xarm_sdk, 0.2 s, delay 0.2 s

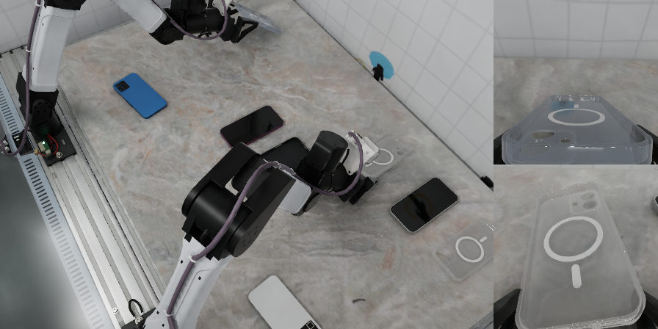R 551 -183 22, 87 -1 -49, 0 -100 2, 76. L 567 317 81, 95 1 -31, 1 -100 1, 75. Camera 69 -465 832, 29 45 -85, 84 -54 0
right.set_servo_cartesian([551.3, -183.1, 22.4, 177.6, -60.3, 2.1])
right.set_gripper_position(699)
left.set_servo_cartesian([566.6, 317.4, 80.8, 178.2, -71.6, 2.4])
left.set_gripper_position(689)

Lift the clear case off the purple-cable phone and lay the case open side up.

right.set_servo_cartesian([549.4, -180.9, 4.4, 179.9, -54.8, 1.0])
right.set_gripper_position(679)
left.set_servo_cartesian([546.9, 319.9, 7.9, 180.7, -56.2, 0.5])
left.set_gripper_position(667)
